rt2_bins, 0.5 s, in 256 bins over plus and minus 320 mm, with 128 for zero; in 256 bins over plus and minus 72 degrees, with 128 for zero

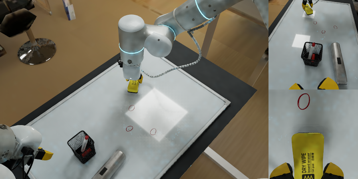R 859 -130 57, -1 -2 -100, 84 54 -2, 49. L 761 396 239, 5 -53 -85, -100 -9 0, 24. Camera 322 443 1018, 42 -44 -79, -73 -68 0

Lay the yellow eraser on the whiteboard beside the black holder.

0 99 206 125 129 128 129 242 128 128 128 128 128 128 211
